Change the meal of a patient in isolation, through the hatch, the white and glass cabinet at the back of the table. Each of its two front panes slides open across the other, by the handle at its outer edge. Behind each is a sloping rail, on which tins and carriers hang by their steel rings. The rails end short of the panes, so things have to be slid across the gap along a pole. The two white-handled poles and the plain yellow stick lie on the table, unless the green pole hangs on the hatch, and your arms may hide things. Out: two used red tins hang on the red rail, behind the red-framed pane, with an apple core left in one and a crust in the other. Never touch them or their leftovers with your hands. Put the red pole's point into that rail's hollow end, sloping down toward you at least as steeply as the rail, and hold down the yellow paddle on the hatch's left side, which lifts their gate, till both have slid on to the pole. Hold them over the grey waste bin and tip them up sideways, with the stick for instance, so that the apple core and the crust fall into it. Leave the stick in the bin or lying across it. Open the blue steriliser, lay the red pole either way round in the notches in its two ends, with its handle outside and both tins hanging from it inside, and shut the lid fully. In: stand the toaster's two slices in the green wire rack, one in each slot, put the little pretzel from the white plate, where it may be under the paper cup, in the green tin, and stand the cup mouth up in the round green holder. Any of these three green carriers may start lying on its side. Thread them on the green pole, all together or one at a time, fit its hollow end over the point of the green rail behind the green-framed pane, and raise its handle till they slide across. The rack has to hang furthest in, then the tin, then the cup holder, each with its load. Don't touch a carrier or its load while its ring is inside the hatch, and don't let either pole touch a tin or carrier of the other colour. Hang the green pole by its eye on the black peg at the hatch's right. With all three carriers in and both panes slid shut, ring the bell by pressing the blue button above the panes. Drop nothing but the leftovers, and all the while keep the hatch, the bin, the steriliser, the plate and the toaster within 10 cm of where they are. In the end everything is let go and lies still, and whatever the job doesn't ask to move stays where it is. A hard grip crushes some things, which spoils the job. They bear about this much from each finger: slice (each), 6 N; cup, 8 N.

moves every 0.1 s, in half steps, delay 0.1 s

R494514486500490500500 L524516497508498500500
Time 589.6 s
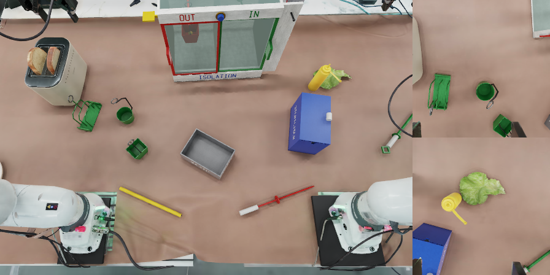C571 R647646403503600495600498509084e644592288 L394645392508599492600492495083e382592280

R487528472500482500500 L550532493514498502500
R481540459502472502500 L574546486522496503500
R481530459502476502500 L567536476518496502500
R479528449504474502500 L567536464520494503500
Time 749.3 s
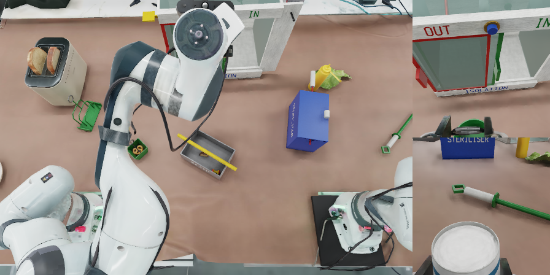C571 R747746317416545529533500594061e720642255 L502643364502582558600499497032e444631228

R496404496
R494424496
R492450498
R490472502
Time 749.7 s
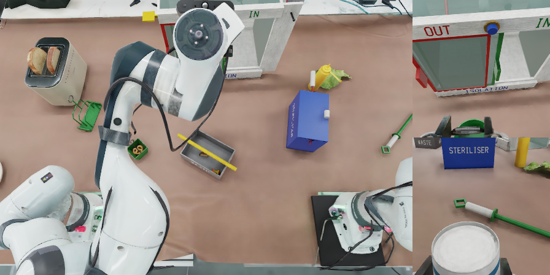C571 R748735316416546529532500595061e718637254 L502643364502582558600499497032e444631228

R490486506502502506500
R492490506504502506500
R496490506504504506500
R500488506504504506500
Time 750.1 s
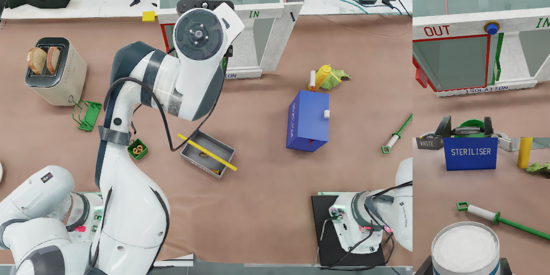C571 R747734316416546528531501595061e717635254 L502643364502582558600499497032e444631228

R502488508504504504500
R502490510
R504494510
R502496506
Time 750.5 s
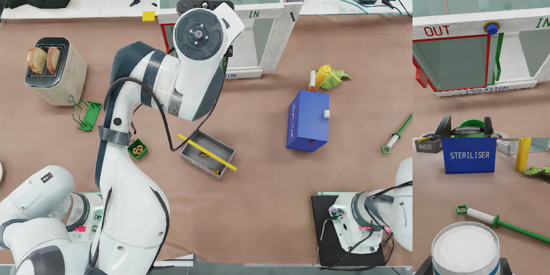C571 R746733316415545529532500595061e717635253 L502643364502582558600499497032e444631228

R502498504
hold
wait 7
R480492517494500506500
R455484535486500512500
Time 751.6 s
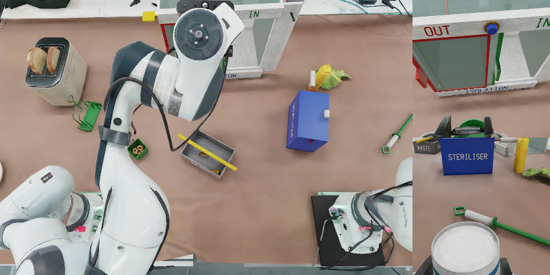C571 R746732317415544530533500594061e717635253 L502643364502582558600499497032e444631228

R441480544484500514500
R425480552480498515500
R417476550478498515500
R417476542478498513500
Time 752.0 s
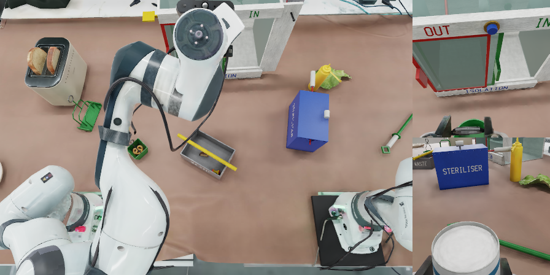C571 R740729324412538528534510593061e717635255 L502643364502582558600499497032e444631228

R415472538476498511500
R413470536474500511500
R417472534476500509500
R415474534474500509500
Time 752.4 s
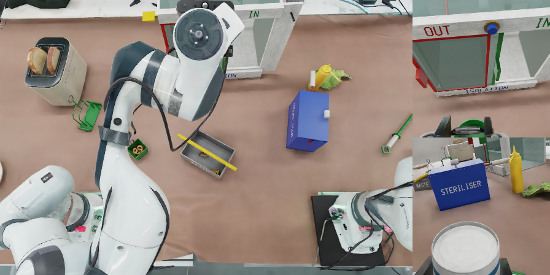C571 R729725332408532525532522592061e716632259 L502643364502582558600499497032e444631228

R413476534474500507500
R415480532474500507500
R413480534472500505500
R411482534472500505500
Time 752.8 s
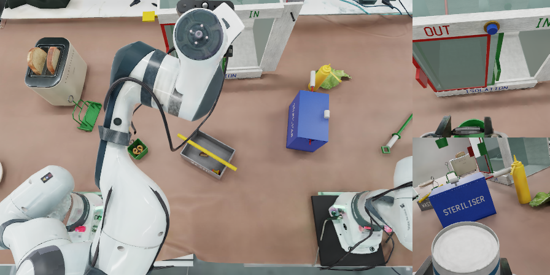C571 R718720339406526521529536589061e714628263 L502643364502582558600499497032e444631228

R415484532472500503500
R413484530472500503500
R411484530472500505500
R413486528472500503500
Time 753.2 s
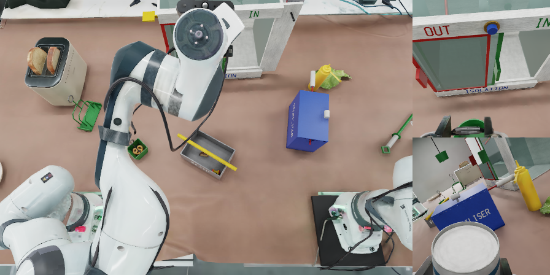C571 R707717344404522517526547584061e712625266 L502643364502582558600499497032e444631228

R411486528472500503500e457450539
R409486530470500503500
R413488526472500501500
R411488524470500501500
